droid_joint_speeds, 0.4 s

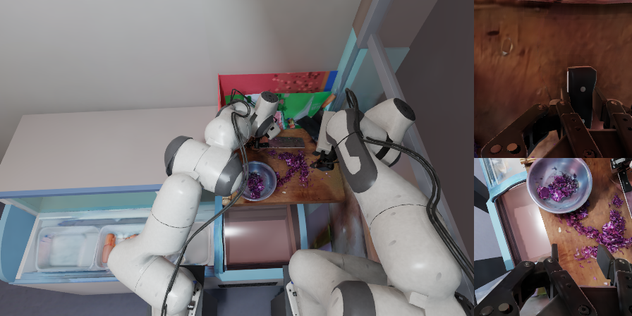R joints -9 -35 -5 -151 24 114 81, 372 -248 316, 13 40 -91, 96 -29 0, 48. L joints -31 48 4 -86 6 129 57, 624 -51 21, 0 16 -99, 100 -1 0, 30. Camera -102 -1 1136, 51 2 -86, 0 -100 -2

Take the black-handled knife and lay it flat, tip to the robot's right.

[0.00, 0.00, 0.00, 0.00, 0.00, 0.00, 0.00, 0.45, 0.03, 0.00, -0.04, 0.00, 0.04, 0.00, -0.02, 1.00]
